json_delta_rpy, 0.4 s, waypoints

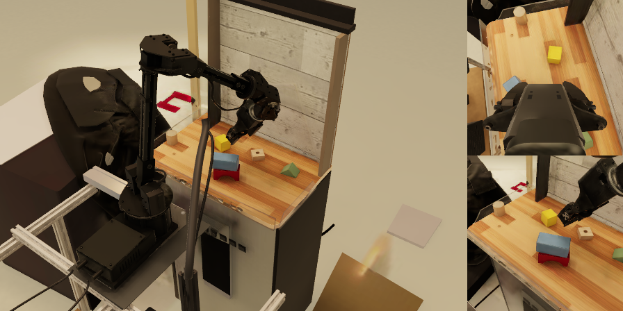R 287 -33 98, 11 51 -85, 97 -25 -3, 47. Camera -514 -550 798, 65 44 -62, 56 -83 0

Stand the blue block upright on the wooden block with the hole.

{"arm": {"position": {"x": -27.6, "y": 1.9, "z": 25.8}, "rotation": {"roll": 5.2, "pitch": -2.4, "yaw": 15.7}, "grip": 0.92}}
